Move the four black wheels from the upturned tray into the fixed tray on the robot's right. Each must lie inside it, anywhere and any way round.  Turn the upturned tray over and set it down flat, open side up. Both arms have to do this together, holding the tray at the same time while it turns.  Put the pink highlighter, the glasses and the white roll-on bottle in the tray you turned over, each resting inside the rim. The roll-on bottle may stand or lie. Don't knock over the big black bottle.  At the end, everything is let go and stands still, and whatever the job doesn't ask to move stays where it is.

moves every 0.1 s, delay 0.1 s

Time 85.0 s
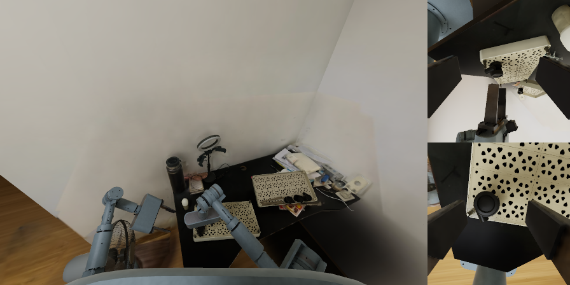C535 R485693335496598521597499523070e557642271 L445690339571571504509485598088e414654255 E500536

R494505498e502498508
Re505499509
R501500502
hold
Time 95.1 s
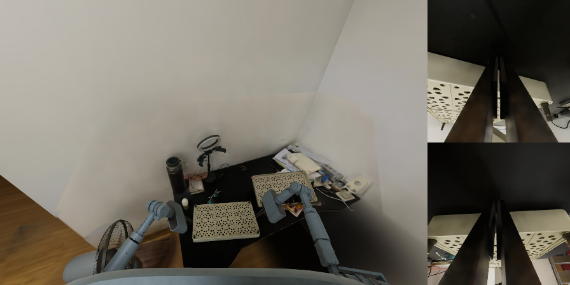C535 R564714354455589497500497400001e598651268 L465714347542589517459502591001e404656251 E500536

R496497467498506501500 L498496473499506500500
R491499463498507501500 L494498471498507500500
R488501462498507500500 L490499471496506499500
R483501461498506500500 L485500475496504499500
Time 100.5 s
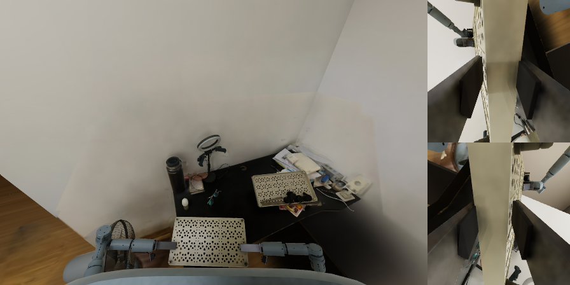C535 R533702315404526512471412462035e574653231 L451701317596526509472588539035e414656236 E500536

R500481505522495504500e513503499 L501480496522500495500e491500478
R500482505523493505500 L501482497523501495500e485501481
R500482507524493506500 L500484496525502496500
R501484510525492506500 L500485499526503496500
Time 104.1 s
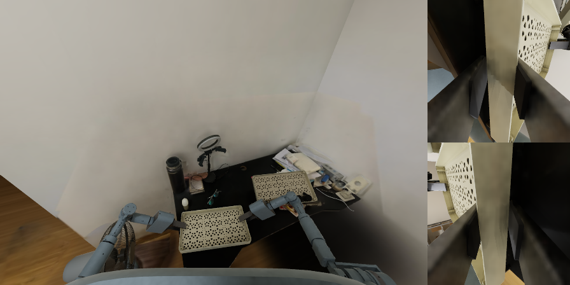C535 R539713352421561490560579507025e600648274 L456713342579560509560420507026e396656248 E500535

hold
R500500500500500500514 L500500501500500500514
R500500500500500500507 L500500500500500500507
hold
hold
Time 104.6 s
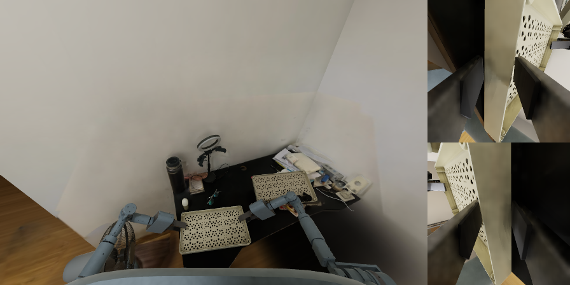C535 R539713352421561490560579508033e600648274 L456713342579560509560420506034e396656248 E500536

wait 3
R501500500 L499500500
R503500500 L498500500
R505500501 L495500500
R507500501 L493500499
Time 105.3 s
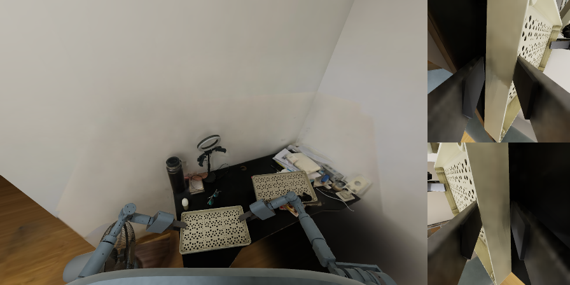C535 R540713352421561490560579507032e601648274 L456713342579560510560420507033e395656248 E500536

R510500501 L489500499
R512500502 L487500499
R512491502 L488491499
R511482502 L489482498
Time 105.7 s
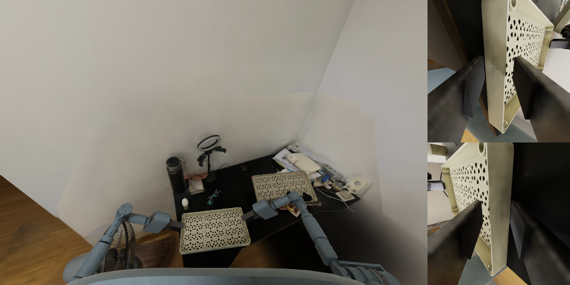C535 R544713353421561490560579507032e603648275 L452712342580560509560420507033e393655247 E500536

R508470502 L492470501502500502500
R506461501 L495461504503500504500
R503464501501500500527 L499462512507502512534
R501470501500500500527 L502466520511504518534
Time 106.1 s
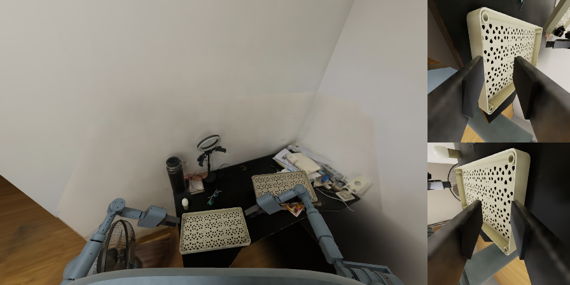C535 R547697354421561490560580507048e605648274 L448697343573567512567426502049e391655249 E500536

R500483500500500500511 L506474531516507526517
R500494500 L506485539518508533500
R501498500 L506490541516509534500
L509493540514511534500
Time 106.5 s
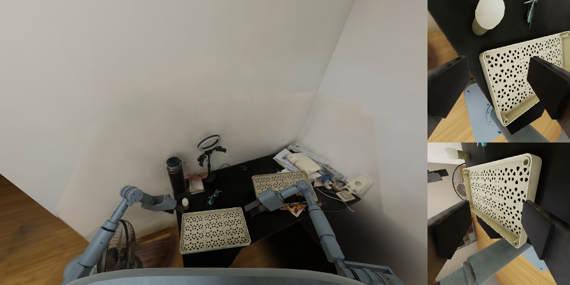C535 R548692354421560491560580507060e605648274 L450689359539589524592466479067e392653262 E500536

L507498533510509527500
L507501526507507519500e515490529
L504504517504504512500e512495516
L504506508501501505500
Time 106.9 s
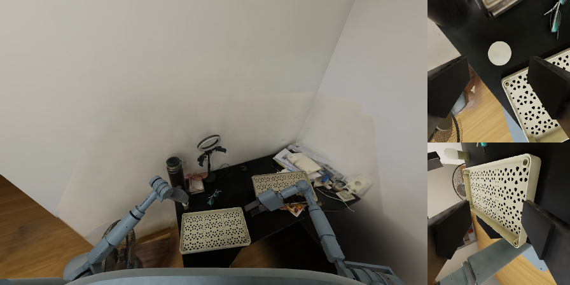C535 R548692354421560491560580507060e605648274 L453690370513594532594498467067e397649276 E500536

L501504503
hold
hold
hold
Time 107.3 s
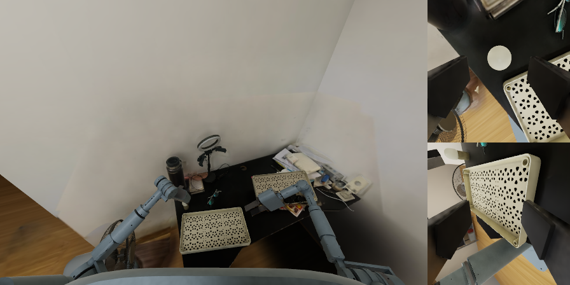C535 R548692354421560491560580507060e605648274 L452691370511594532594500467067e398648277 E500536

L501505502
L502509504
L503518507
L504525510
L502525508
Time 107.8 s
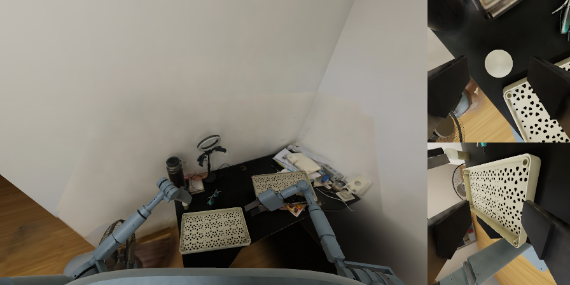C535 R548692354421560491560580507060e605648274 L454699373511594532594500467067e399648278 E500536

L502522507
L501514504
L500507502
L500503501500501500460
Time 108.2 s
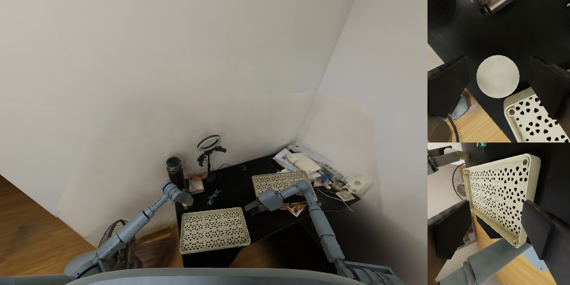C535 R548692354421560491560580507060e605648274 L454705375511594532594500467067e399648278 E500536

L500500500500501500460
L499499500500500500460
L500500500500500500470
L500500500500500500471
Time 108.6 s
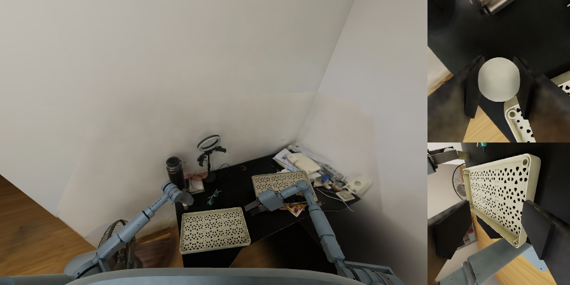C535 R548692354421560491560580507060e605648274 L455705376511594532594501467031e400648278 E500536

L500500500500500500471
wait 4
L500492499
L500484499
L504474492
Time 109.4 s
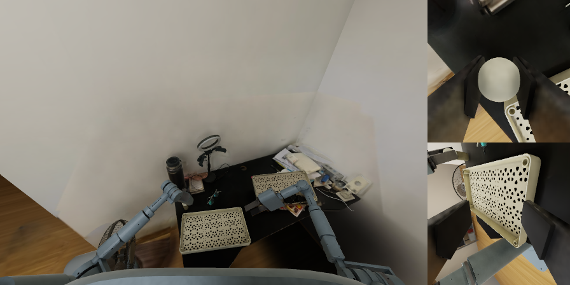C535 R548692354421560491560580507060e605648274 L454703375511594532594501467031e400648278 E500536

L507466484
L512469470
L517475457
L519495452
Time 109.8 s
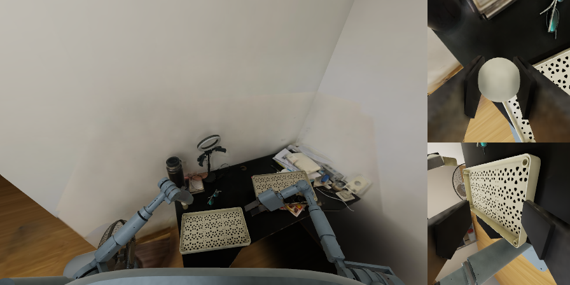C535 R548692354421560491560580507060e605648274 L458688363510594533594501467031e401650274 E500536

L518511452
L513524462
L510531474
L505528485
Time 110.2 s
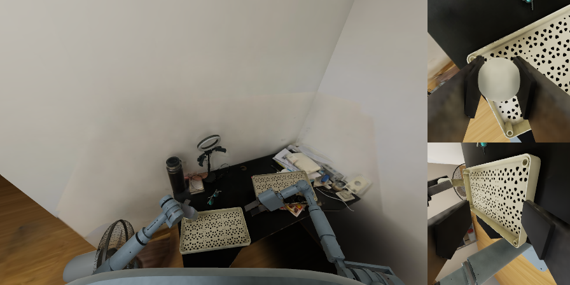C535 R548692354421560491560580507060e605648274 L465696348511594533594500467031e402654262 E500536

L500524494
L499515499
L499506501
L500503500
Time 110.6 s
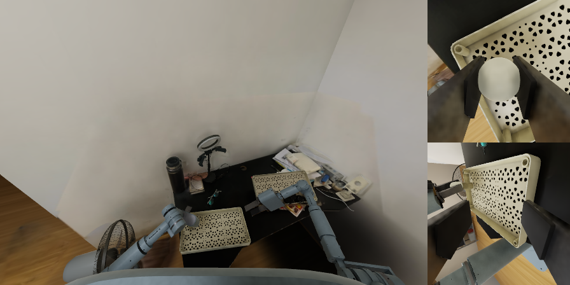C535 R548692354421560491560580507060e605648274 L466703346512594533594500466031e401655258 E500536

Le503501496
hold
hold
hold
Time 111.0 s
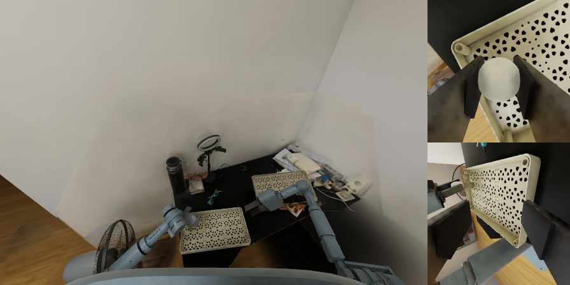C535 R548692354421560491560580507060e605648274 L465704346511594533594500467031e401655258 E500536

hold
L500500500500500500522
L500500500500500500522
L500500500500500500516
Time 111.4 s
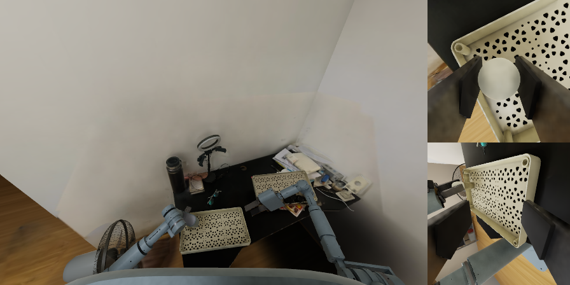C535 R548692354421560491560580507060e605648274 L465704346511594533594500467052e401655258 E500536

hold
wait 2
L500492499
L499484497
L501470499
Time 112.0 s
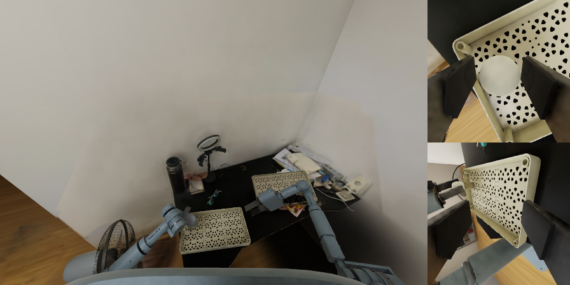C535 R548692354421560491560580507060e605648274 L464701345511594532594500467052e402655259 E500536

L503459501501501499500
L512457514502503498512
L518460524502504499512
L526477538502506499500
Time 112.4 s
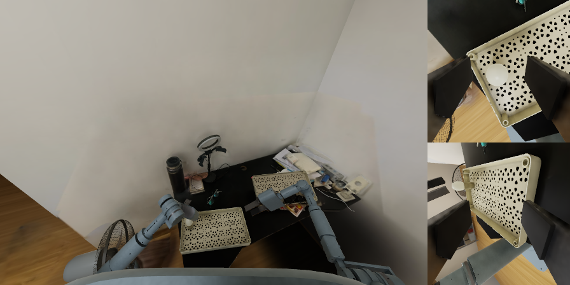C535 R548692354421560491560580507060e605648274 L468684350513593533593500463064e407652267 E500536

L534494549503507498500
L534512550503506499500
L534524550503506499500e507481536
L530530546502506499500e505480535
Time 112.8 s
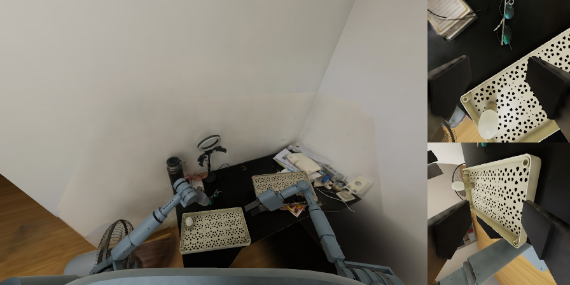C535 R548692354421560491560580507060e606648274 L482686368519592535589499455064e413647280 E500536

L527530543502506499500
L521530534502504500500
L516526525501502500500
L509519514e501488517
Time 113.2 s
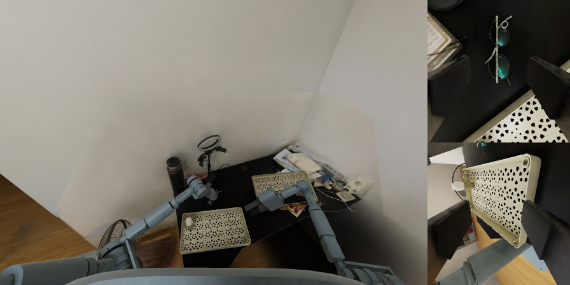C535 R548692354421560491560580507060e606648274 L494701386522591536585500448064e417639292 E500536

L504513507e495491514
L501504504
hold
hold
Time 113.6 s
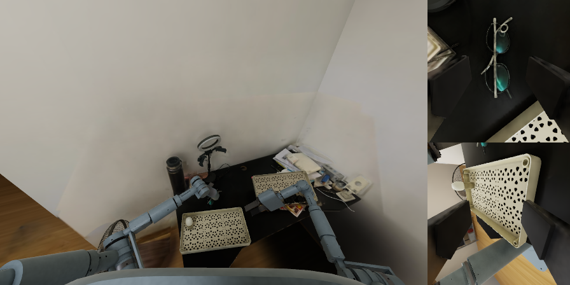C535 R548692354421560491560580507060e606648274 L495704387523590536585500447064e417637295 E500536

hold
L501504503
L502509505
L503517508500501501500
L505523511e505489513
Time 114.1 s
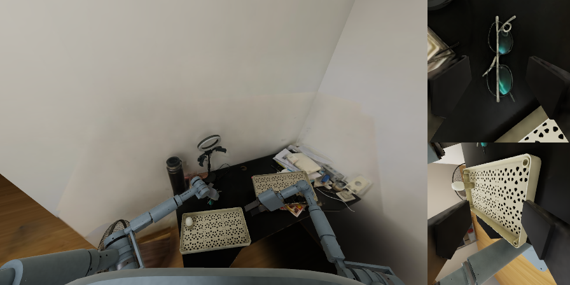C535 R548692354421560491560580507060e606648274 L495707389522591536585500447064e418636297 E500536

L505522509e505488513
L503519508
L502513505
L502506503
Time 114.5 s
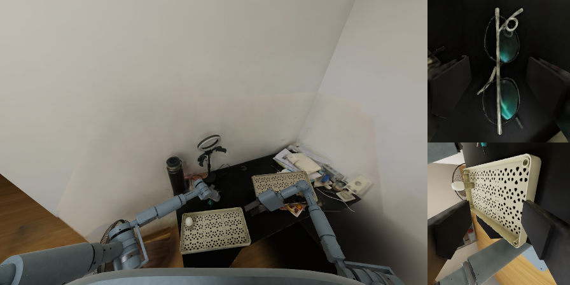C535 R548692354421560491560580507060e606648274 L497717393522591536585501447064e421632301 E500536

L501502502500500500495
L500500500500500500495
L500500500500500500493
L500500500500500500493
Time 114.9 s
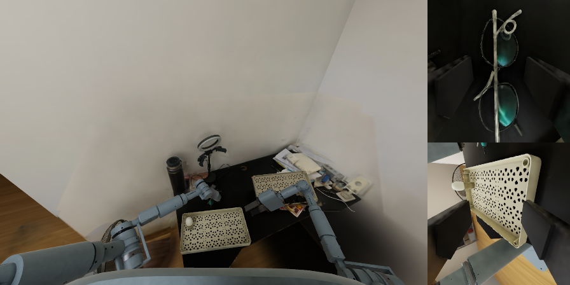C535 R548692354421560491560580507060e606648274 L498717393522591536584501447057e423631301 E500536

L500500500500500500493
L500500500500500500493
L500500500500500500493
L500500500500500500493
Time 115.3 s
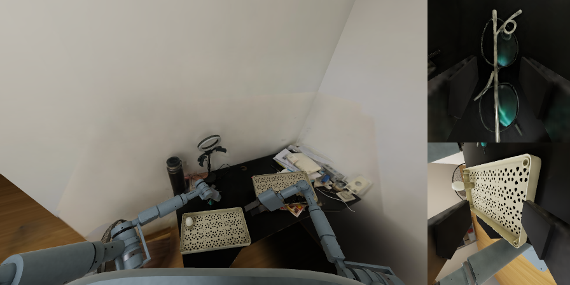C535 R548692354421560491560580507060e606648274 L498717393522591536584501447044e423631301 E500536

L500500500500500500493
L500500500500500500493
L500500500500500500493
L500500500500500500493
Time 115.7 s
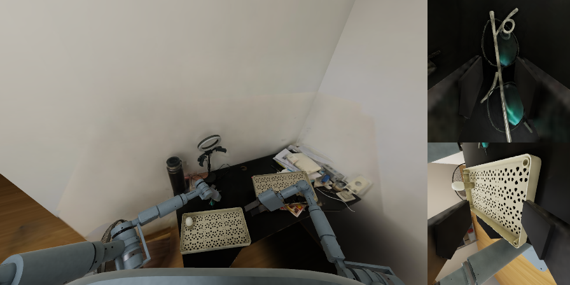C535 R548692354421560491560580507060e606648274 L499717394522591536584501446034e423631301 E500536

L500500500500500500493
L500500500500500500495
L500500499500500500495
L501500499500500500506
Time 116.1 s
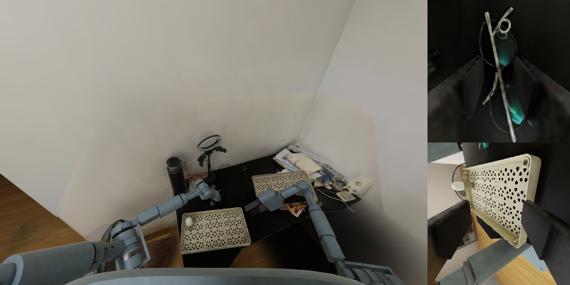C535 R548692354421560491560580507060e606648274 L499717394522591536584501446033e423631301 E500536

L501500500
hold
hold
L500493500
L500485500
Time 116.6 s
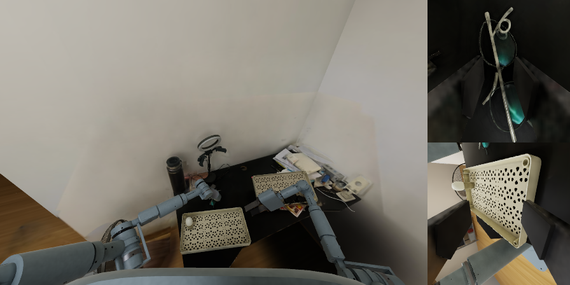C535 R548692354421560491560580507060e606648274 L498716393522591536585501447033e422631301 E500536

L500475493
L500468487
L502466474
L501467462
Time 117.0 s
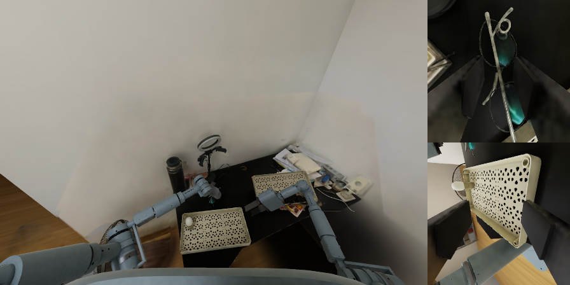C535 R548692354421560491560580507060e606648274 L498702387522591536585501447033e418635298 E500536

L502478450
L501490442
L502503438
L501511438e497529449
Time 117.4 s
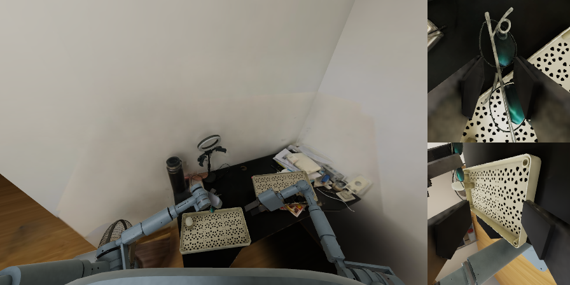C535 R548692354421560491560580507060e606648274 L499696367522590537585501447033e412643288 E500536

L501521445e502527446
L501529451
L501530466
L500531477e504511466
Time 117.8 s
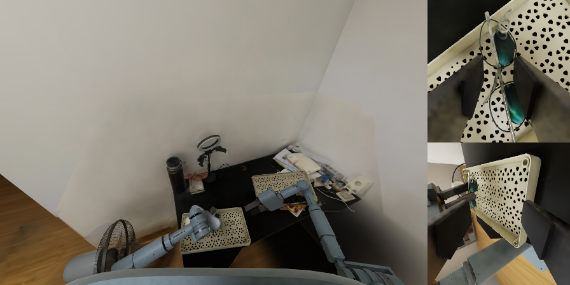C535 R548692354421560491560580507060e606648274 L499706344523590536585500447033e411652268 E500536

L499526488e509508471
L500521494
L501512498
L500506500
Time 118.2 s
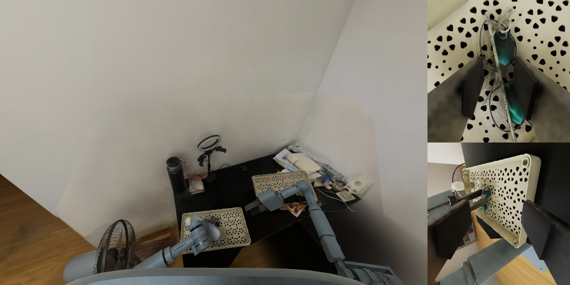C535 R548692354421560491560580507060e606648274 L499715341522591536585500447033e412655260 E500536

L500503500e505501493
Le505501493
hold
hold
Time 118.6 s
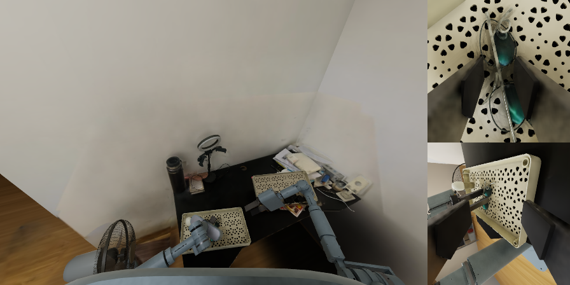C535 R548692354421560491560580507060e606648274 L499716342522591536585501447033e413655259 E500536

hold
R507498501500500498495 L500500500500500500522
R516497503500500495495 L500500500500500500522
R531494507500501491500 L500492500500500500509
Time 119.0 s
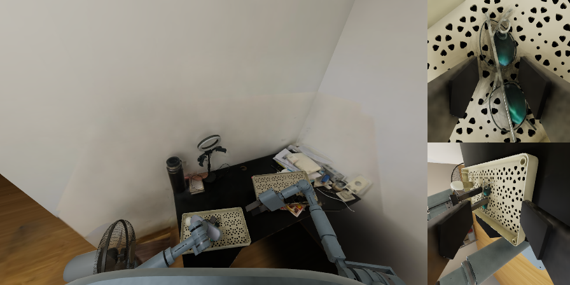C535 R551691354423563491563578507055e608647275 L499716342522591536585501447055e414655259 E500536

R544491511499502487500 L499483500
R557488514500503484500 L498468498e506501495
R564486516500503483500 L496457495e508501494
R566486517500504484500 L494449489500500499511
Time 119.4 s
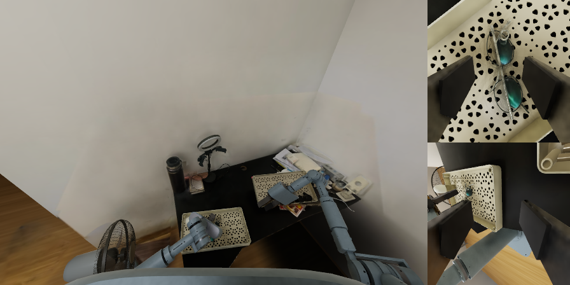C535 R571688358436577492577564504055e616643279 L497706341522591536585501447055e415655258 E500536

R566486517501504484500 L490443486501500499511
R568485516501503484500 L490453486
R567485516500503484500 L492465487
R566485517500504484500 L495479492
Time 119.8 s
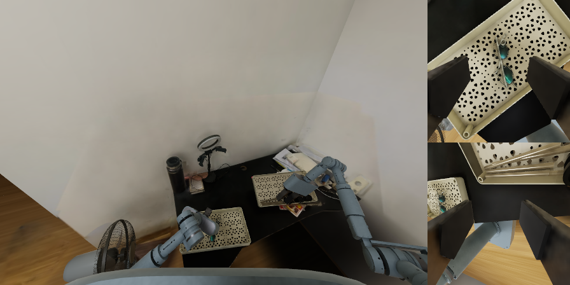C535 R603681366460591495591540499055e630634286 L492683335522590537585501448066e416655257 E500536

R566485517501504484500 L498490497
R567485516502504483500 L499497499
R566484515502504483500 Le505500496
R558485514502503485500 Le505500496
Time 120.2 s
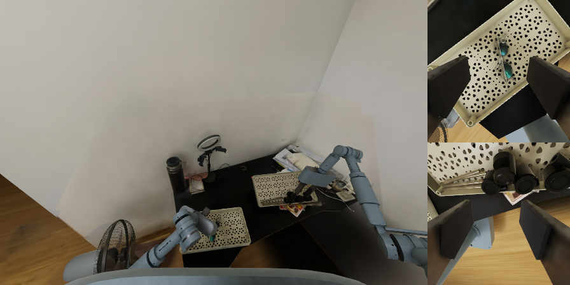C535 R632675372484599498598516493055e639626291 L492681334522590537585501447066e417655257 E500536

R551487512501503486500
R535492508501503490500e503491506
R521495506501502494500
R509498503
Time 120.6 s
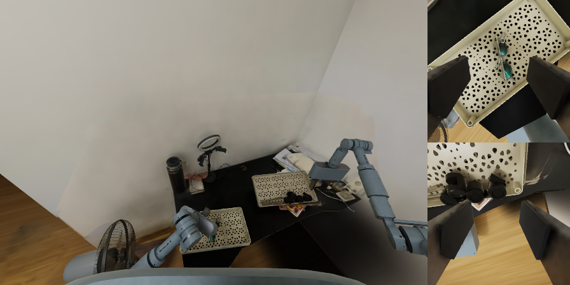C535 R648671375499600499599501490055e643621294 L492681334522590537585500447066e417655256 E500536

R502499501
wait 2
B501500505
B502500511
B503500516
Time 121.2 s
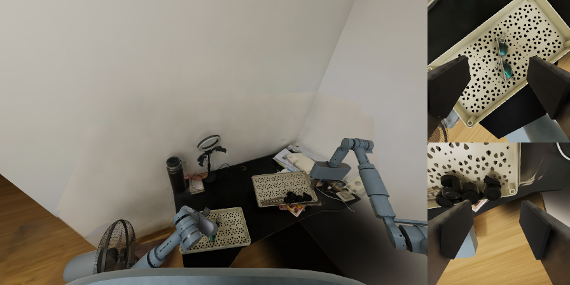C535 R649671376500600500599500489055e643621295 L492681334522590537585500447066e417655256 E500536

B503499518
B503499520
B503499520
B503499521
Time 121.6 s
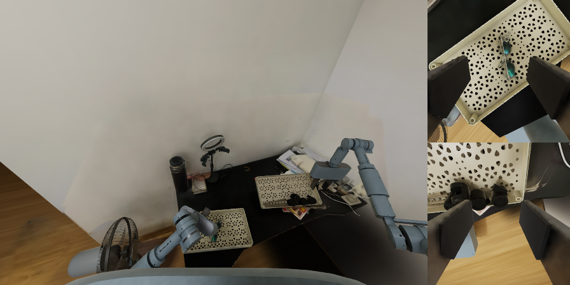C535 R648671377500600500600500490055e643621296 L491681334522590537585500448066e417655256 E500536

B503499521
B503499521
B503499520
B503499520
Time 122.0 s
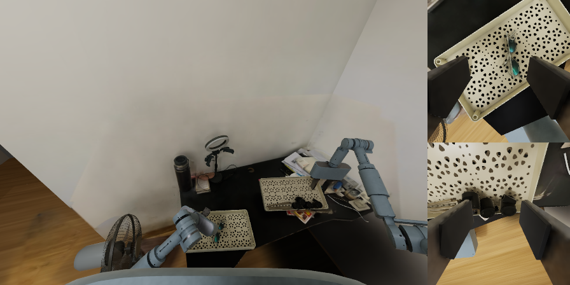C535 R646670379500600500600500491055e641619297 L489680334522590537586500449066e416654256 E500536

B503499521
B503499521
B503499521
B503499520
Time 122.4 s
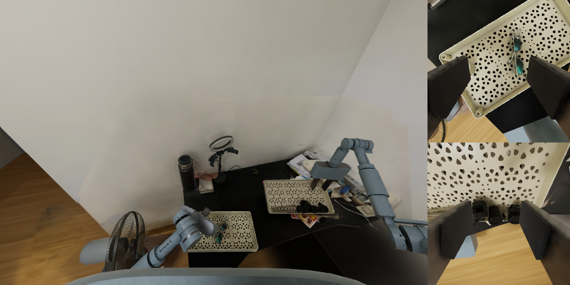C535 R647670378500600500600500490055e642619296 L489680334522590537586500448066e416654256 E500536

B503499520
B503499520
B503499521
B503499521
